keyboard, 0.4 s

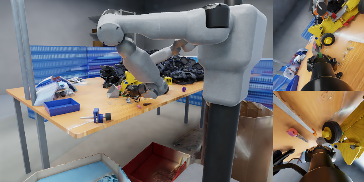R -153 251 1212, -70 48 -53, 41 -34 -85, 0. L -78 270 1046, -59 34 73, 64 75 17, 13. Camera 295, 0 23 97, 100 0 0

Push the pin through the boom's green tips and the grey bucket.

L> a2 w8 x13
